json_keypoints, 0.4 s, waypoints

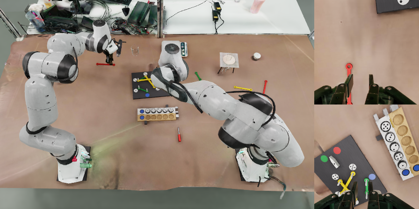R 405 15 193, 11 13 -99, -91 41 -4, 23. L 645 354 95, 1 2 -100, -100 2 -1, 32. Camera -300 28 1286, 45 0 -89, 0 -100 0
{"right": {"points": [392.7, -1.3, 311.3, 424.8, 6.1, 193.9, 385.9, 23.6, 192.2]}, "left": {"points": [643.3, 351.6, 214.9, 619.0, 354.2, 94.6, 670.6, 353.1, 95.3]}}

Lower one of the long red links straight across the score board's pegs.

{"right": {"points": [392.7, -1.2, 311.3, 424.7, 6.1, 194.0, 386.0, 23.6, 192.2]}, "left": {"points": [687.1, 416.2, 192.3, 661.3, 417.7, 72.2, 713.8, 415.3, 72.4]}}
